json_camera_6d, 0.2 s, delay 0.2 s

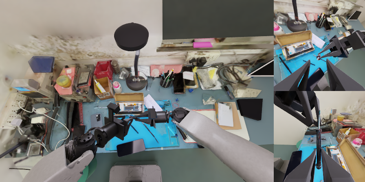R 3 144 567, -97 12 21, -2 -91 41, 14. L -44 130 505, 56 -22 80, 83 21 -52, 43. Base. Head 0 63. Camera 774, -3 -41 -91
{"right": {"position": [0.003, 0.144, 0.567], "rotation": [-0.240, -0.393, -0.888, -0.023, -0.912, 0.410], "gripper": 0.014}, "left": {"position": [-0.044, 0.130, 0.505], "rotation": [0.054, -0.954, -0.294, 0.830, 0.207, -0.518], "gripper": 0.043}, "base": [0.000, 0.000, 0.000], "head": [0.000, 1.102]}

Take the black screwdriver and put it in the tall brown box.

{"right": {"position": [0.003, 0.144, 0.567], "rotation": [-0.240, -0.393, -0.887, -0.024, -0.912, 0.410], "gripper": 0.000}, "left": {"position": [-0.037, 0.127, 0.515], "rotation": [0.054, -0.954, -0.296, 0.829, 0.208, -0.519], "gripper": 0.045}, "base": [0.000, 0.000, 0.000], "head": [0.000, 1.105]}
